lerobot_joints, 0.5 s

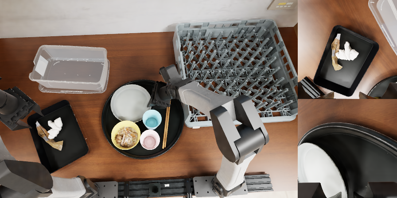R joints 24 115 69 -20 -22 40, 333 1 23, 19 50 -85, -15 -84 -53, 22. L joints 33 97 96 -83 -2 -17, 241 394 206, 7 10 -99, 77 -64 -1, 48. Camera 69 22 794, 36 -2 -93, -5 -100 0
{"right_j1.pos": 23.8, "right_j2.pos": 115.5, "right_j3.pos": 69.0, "right_j4.pos": -19.9, "right_j5.pos": -22.4, "right_j6.pos": 40.3, "right_grip.pos": 30, "left_j1.pos": 33.1, "left_j2.pos": 97.4, "left_j3.pos": 96.2, "left_j4.pos": -82.7, "left_j5.pos": -2.4, "left_j6.pos": -17.3, "left_grip.pos": 65}

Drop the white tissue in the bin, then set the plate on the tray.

{"right_j1.pos": 20.3, "right_j2.pos": 105.2, "right_j3.pos": 70.9, "right_j4.pos": -33.2, "right_j5.pos": -23.4, "right_j6.pos": 36.8, "right_grip.pos": 65, "left_j1.pos": 33.1, "left_j2.pos": 97.4, "left_j3.pos": 96.2, "left_j4.pos": -82.7, "left_j5.pos": -2.4, "left_j6.pos": -17.3, "left_grip.pos": 65}
